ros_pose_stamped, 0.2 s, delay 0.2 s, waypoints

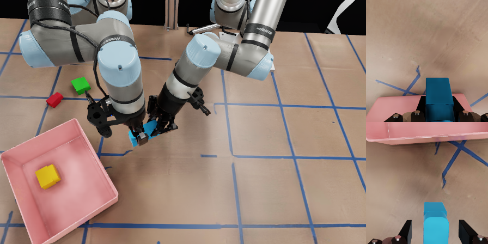R 556 -99 183, 0 0 -100, -86 -51 0, 60. L 530 -54 165, 25 -43 -87, 86 51 0, 31. Camera 877 -5 825, -49 7 -87, 1 100 7
right_pose: {position: {x: 0.5559, y: -0.0989, z: 0.1827}, orientation: {x: 0.868, y: -0.497, z: -0.002, w: 0.001}}
right_gripper: {position: 0.0597}
left_pose: {position: {x: 0.5299, y: -0.0536, z: 0.1647}, orientation: {x: 0.480, y: 0.839, z: -0.128, w: 0.224}}
left_gripper: {position: 0.0309}

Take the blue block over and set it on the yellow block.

right_pose: {position: {x: 0.5559, y: -0.0989, z: 0.1688}, orientation: {x: 0.868, y: -0.497, z: -0.002, w: 0.001}}
right_gripper: {position: 0.0603}
left_pose: {position: {x: 0.5299, y: -0.0538, z: 0.1648}, orientation: {x: 0.479, y: 0.839, z: -0.127, w: 0.224}}
left_gripper: {position: 0.0000}
